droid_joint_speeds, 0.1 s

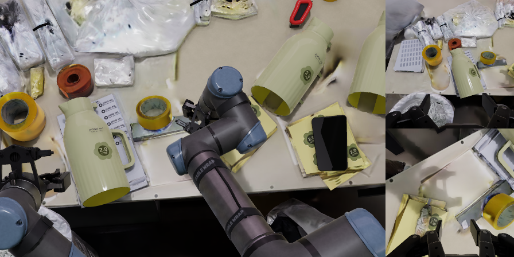R joints -67 -104 -105 -56 98 -128, 559 -85 137, 2 16 -99, 48 86 15, 51. L joints -44 -52 -110 -85 71 41, 371 285 439, 50 4 -87, 2 -100 -4, 88. Camera 41 -20 1615, 33 -3 -94, -8 -100 0

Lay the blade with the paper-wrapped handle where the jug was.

[-0.13, -0.14, -0.11, 0.17, -0.13, 0.21, 0.32, 0.00, 0.00, 0.00, 0.00, 0.00, 0.00, 0.00]
